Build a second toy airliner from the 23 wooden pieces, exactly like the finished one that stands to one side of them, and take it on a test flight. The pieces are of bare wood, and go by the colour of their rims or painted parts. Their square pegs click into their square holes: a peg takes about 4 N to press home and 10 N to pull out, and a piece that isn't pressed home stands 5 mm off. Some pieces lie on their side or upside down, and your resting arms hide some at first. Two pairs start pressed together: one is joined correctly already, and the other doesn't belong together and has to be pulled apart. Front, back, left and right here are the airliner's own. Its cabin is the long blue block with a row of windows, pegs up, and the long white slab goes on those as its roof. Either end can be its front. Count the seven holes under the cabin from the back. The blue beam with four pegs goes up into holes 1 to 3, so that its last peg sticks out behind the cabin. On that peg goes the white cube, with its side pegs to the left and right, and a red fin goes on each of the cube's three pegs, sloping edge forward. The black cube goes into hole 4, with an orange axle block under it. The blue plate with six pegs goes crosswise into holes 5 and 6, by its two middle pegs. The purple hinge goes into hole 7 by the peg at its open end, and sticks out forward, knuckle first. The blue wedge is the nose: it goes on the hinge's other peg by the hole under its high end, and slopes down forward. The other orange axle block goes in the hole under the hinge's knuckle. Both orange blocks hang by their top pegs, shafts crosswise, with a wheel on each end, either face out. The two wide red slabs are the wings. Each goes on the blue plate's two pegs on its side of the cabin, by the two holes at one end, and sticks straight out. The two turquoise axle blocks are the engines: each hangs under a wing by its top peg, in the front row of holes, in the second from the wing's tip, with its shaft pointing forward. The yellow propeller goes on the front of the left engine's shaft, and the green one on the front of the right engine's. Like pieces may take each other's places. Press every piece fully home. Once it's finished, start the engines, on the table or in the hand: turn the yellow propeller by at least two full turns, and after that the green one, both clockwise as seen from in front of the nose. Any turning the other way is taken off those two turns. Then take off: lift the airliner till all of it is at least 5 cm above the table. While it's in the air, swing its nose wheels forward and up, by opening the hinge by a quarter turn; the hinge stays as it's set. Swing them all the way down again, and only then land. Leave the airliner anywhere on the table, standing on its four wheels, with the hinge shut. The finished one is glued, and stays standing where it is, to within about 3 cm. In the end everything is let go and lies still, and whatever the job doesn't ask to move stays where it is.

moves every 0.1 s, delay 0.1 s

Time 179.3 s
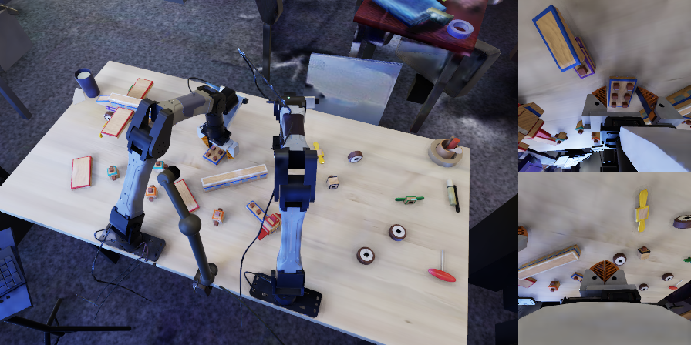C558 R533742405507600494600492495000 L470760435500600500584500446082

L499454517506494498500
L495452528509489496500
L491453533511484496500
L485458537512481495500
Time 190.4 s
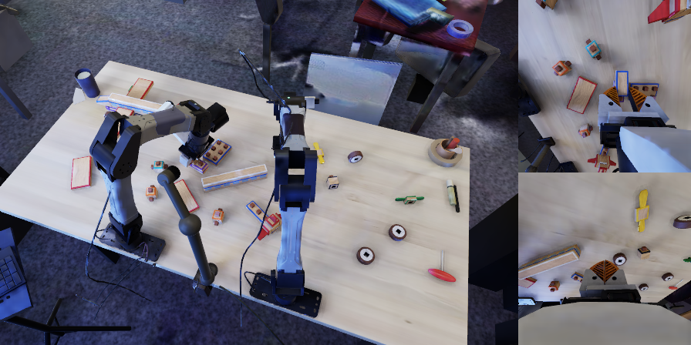C558 R533742405507600494600492495000 L451747419475595519554497584031

L495509496500500504490
L495507496500500504490
L494507495500500504490
L493507494499500505490
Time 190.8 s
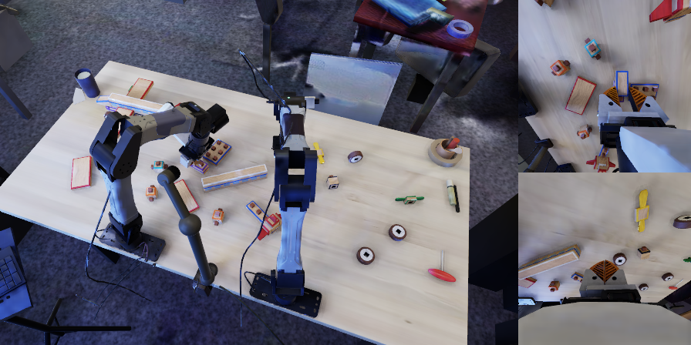C558 R533742405507600494600492495000 L451748419476595520554496584031

L493506494499500505490
L494505495499500504490
L495504496499500503490
L496503496
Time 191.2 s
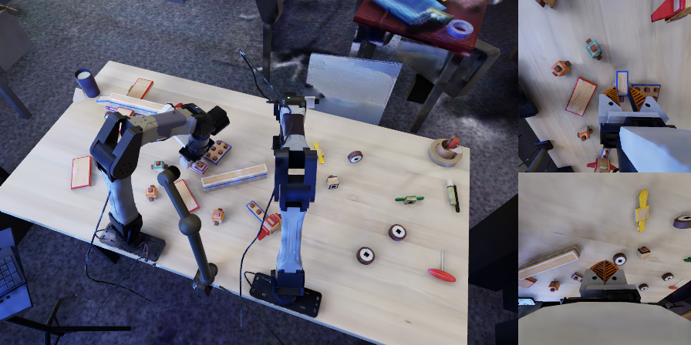C558 R533742405507600494600492495000 L450749418474594521554497584031

L498502498
L499501498
L499501499
L499501499
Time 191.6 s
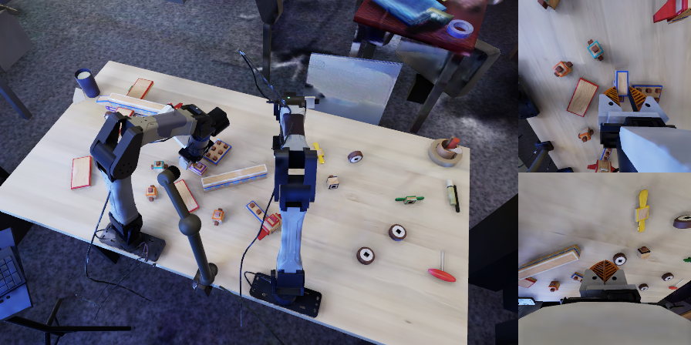C558 R533742405507600494600492495000 L450749418473594520554497584031

hold
hold
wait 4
L500500500500500500521
L500500500500501500521
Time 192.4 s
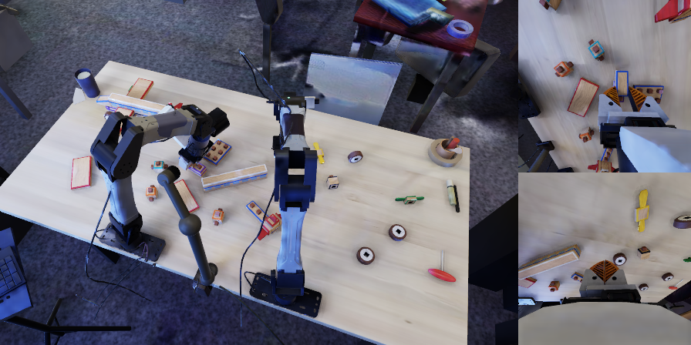C558 R533742405507600494600492495000 L449749417472594520554498584031

L500500500500500500519
hold
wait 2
L503491498
L506481495
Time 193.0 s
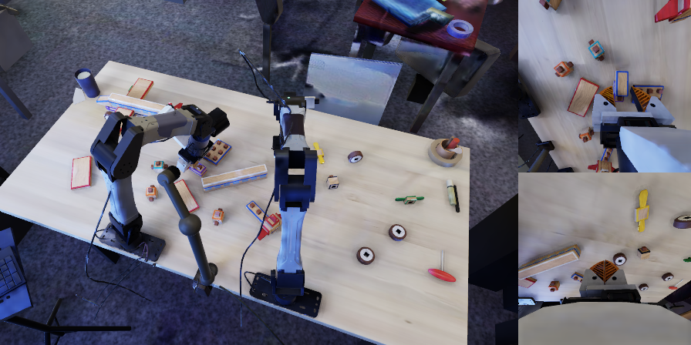C558 R533742405507600494600492495000 L449749417472594520554499584050

L511473494498506499500
L515469494497511498500
L515472493494517497500
L514476490492522496500
